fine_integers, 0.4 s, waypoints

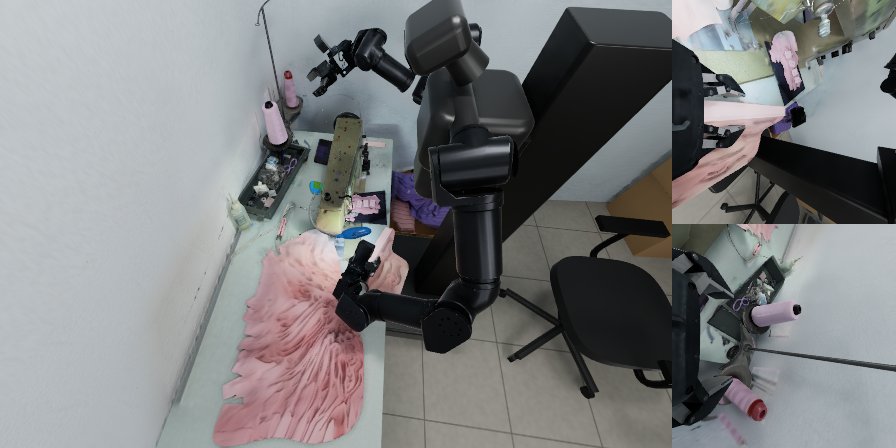R 462 -434 272, 76 31 -57, 37 -93 0, 107. L 145 179 38, -36 -77 -53, -90 43 -1, 46. Camera 207 638 955, 7 -53 -84, -99 -13 0
46199,-43359,27228,-25871,-5022,-13548,10660,14506,17870,3796,11783,-18669,6575,4601

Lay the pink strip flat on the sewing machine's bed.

46199,-43359,27228,-25871,-5022,-13548,10660,14349,17521,3312,11781,-18608,6536,1440
